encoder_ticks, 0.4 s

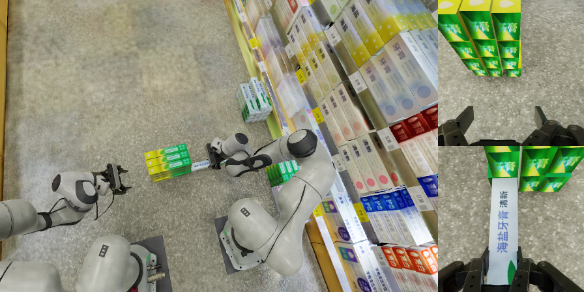R joints 120 -81 -153 -117 -76 166 -62, 395 -217 39, -1 40 -92, 100 0 -1, 38. L joints 67 67 -31 -133 23 170 110, 388 238 121, 3 -58 -81, -100 -5 0, 88. Camera 101 -24 1317, 28 -21 -94, -26 -96 13
3418,1131,312,720,1180,3937,1338,38,2811,2805,1695,531,2311,3977,3300,88

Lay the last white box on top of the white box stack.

3345,1143,346,718,1234,3906,1279,0,2812,2806,1694,532,2311,3977,3300,87
